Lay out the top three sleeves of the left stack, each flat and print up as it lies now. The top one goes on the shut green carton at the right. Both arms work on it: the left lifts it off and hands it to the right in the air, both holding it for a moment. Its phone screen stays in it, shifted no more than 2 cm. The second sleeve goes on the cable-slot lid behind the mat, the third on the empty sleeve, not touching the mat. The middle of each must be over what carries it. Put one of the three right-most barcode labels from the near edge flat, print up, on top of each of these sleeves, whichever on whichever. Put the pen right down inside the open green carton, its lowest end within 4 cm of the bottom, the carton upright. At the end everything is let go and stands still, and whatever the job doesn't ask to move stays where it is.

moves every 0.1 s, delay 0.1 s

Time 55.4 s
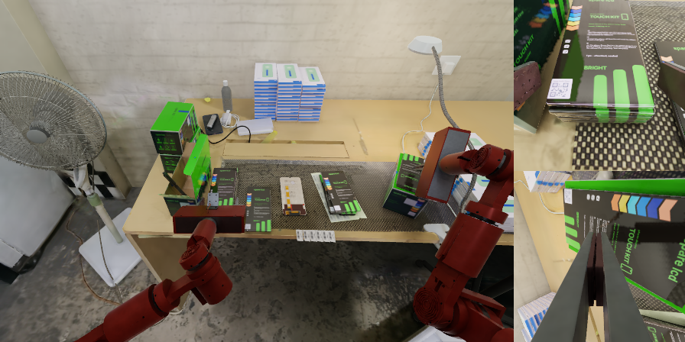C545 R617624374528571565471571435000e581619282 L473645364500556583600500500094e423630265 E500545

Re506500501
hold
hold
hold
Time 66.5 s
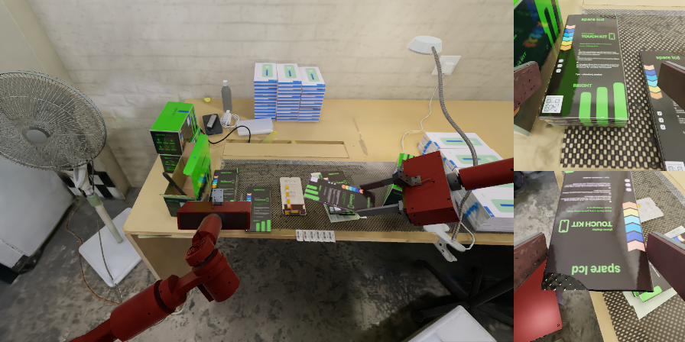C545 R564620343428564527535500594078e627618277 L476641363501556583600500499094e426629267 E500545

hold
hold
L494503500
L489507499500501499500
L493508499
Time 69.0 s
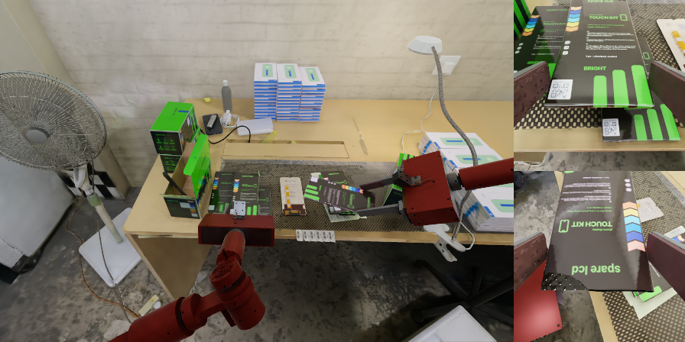C545 R564620343428564527535500594078e627618277 L494642352506556583600500494078e435628262 E500545

L516513491
L508514496500501500490e503502490
L504515499e502502490
L504515499
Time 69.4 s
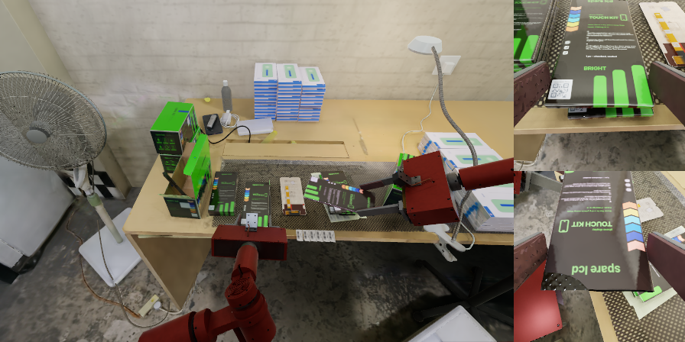C545 R564620343428564527535500594078e627618277 L499649349506556583600500493078e437628259 E500545

L502508500
hold
hold
hold
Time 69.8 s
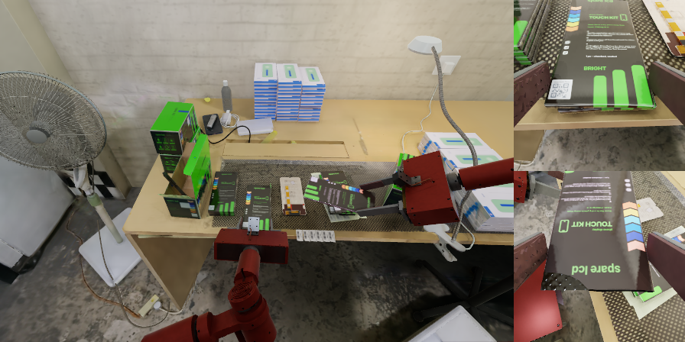C545 R564620343428564527535500594078e627618277 L500651349506556583600500493078e437628258 E500545

L500499500500500500514
L501499500500500500513
L500500500500500500507
hold
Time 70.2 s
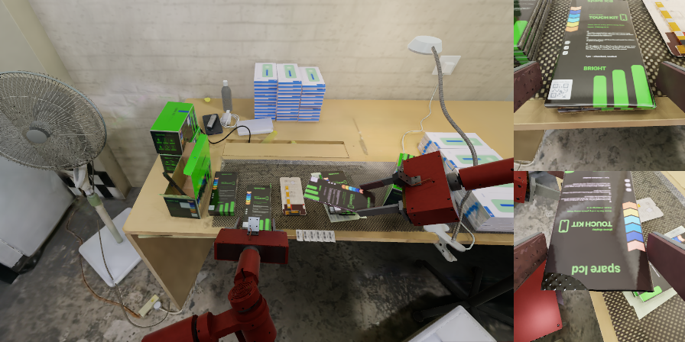C545 R564620343428564527535500594078e627618277 L500651349506556583600500493091e437628258 E500545

hold
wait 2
L500495500499501501500
L500491500497501501500
L498479501494503500500
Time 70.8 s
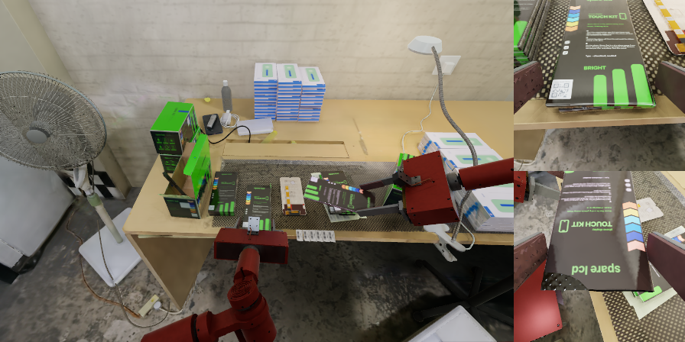C545 R564620343428564527535500594078e627618277 L500651349507557582600500492090e437628259 E500545

L496466502492505501500
L493456503491506501500
L491448503490507502500
L487448503490506502500
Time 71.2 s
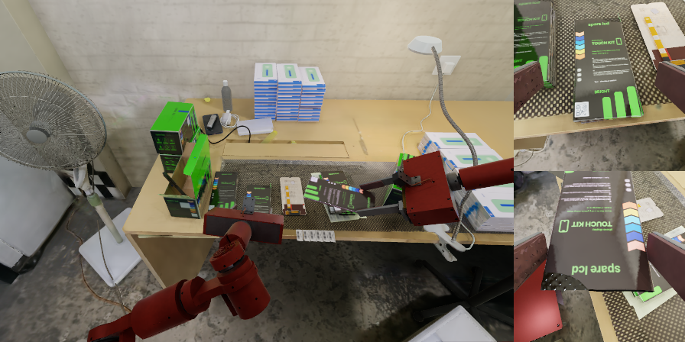C545 R564620343428564527535500594078e627618277 L497632349512570571598501482090e437619275 E500545

L483450503490505501500
L475455500490502501500
L469459498490501502500
L463464497490499502500
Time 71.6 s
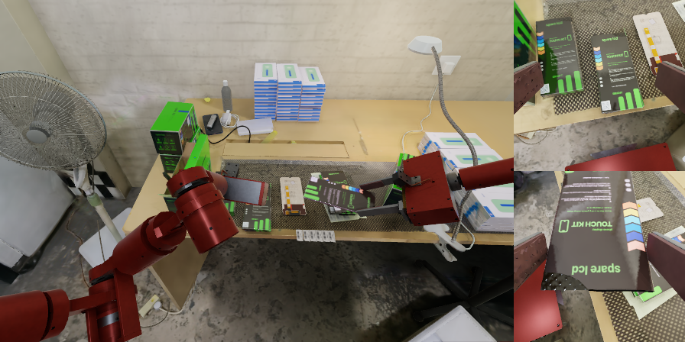C545 R564620343428564527535500594078e627618277 L486613349513580558598500478090e436604294 E500545

L458467495490496502500
L457469494490495502500e488467525
L457469495491495502500e485466525
L465475497493497501500
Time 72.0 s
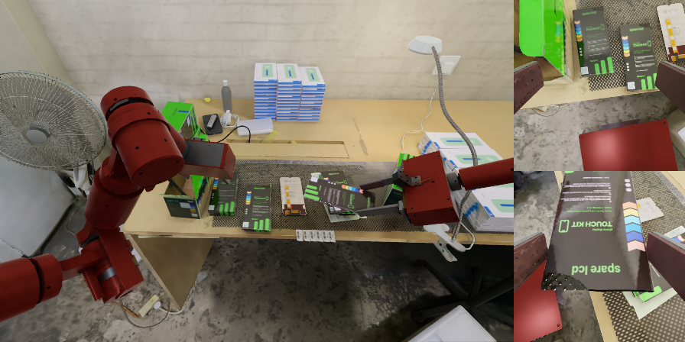C545 R564620343428564527535500594078e627618277 L467600347507589546599500485090e434592303 E500545

L477483497495498501500
L489491498
L498497500e492495505
Le492497504
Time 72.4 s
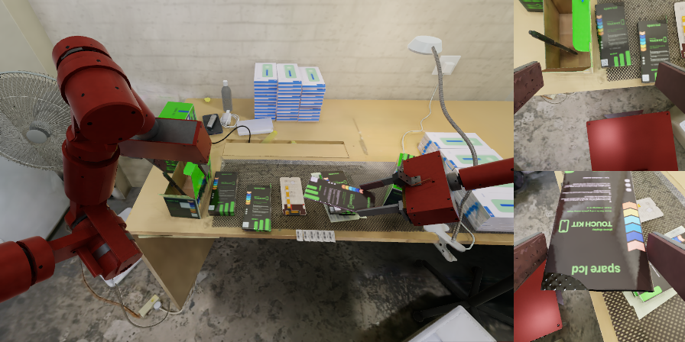C545 R564620343428564527535500594078e627618277 L461596346505591541599500487090e432586307 E500545

hold
hold
hold
hold
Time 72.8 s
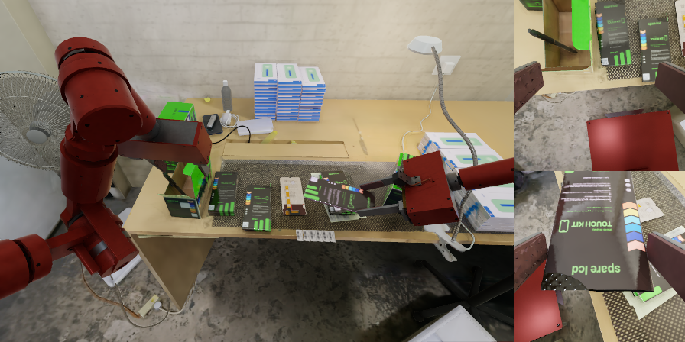C545 R564620343428564527535500594078e627618277 L461596346505591542599501487090e430586308 E500545

hold
R503498508
R506498516
R511496529499501500490
R515495540
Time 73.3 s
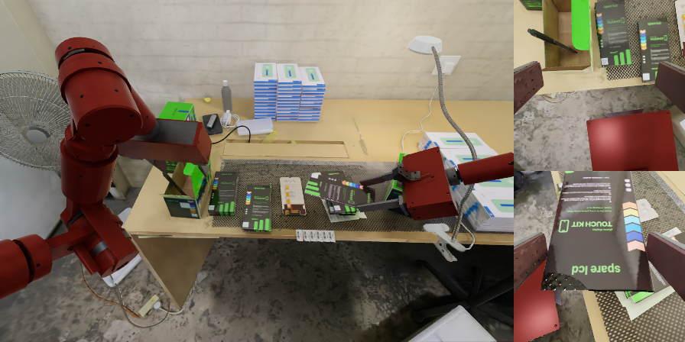C545 R567619350428564526535501594078e627614281 L461596346505591541599501487090e430586308 E500545

R516494543499500500490
R516493543498501500490
R512494532
R508495521
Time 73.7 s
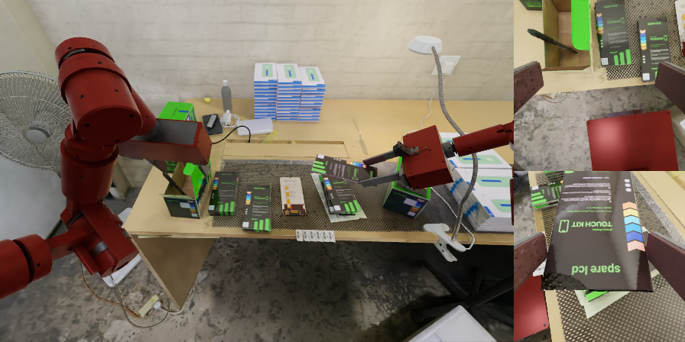C545 R573617367428565527537502593078e626606291 L461596346505591541599501487090e430586308 E500545

R504498510
R500499502
hold
hold
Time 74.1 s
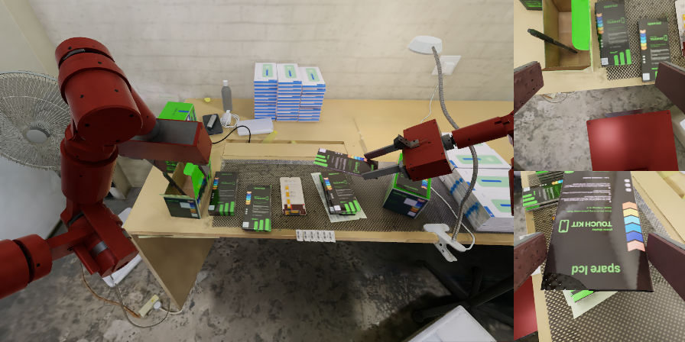C545 R574617370428565526537503593078e626603294 L461596346505591541599501487090e430586308 E500545

hold
B506500505
B511500511
B515500515
B518501517
B518501518
B518502519
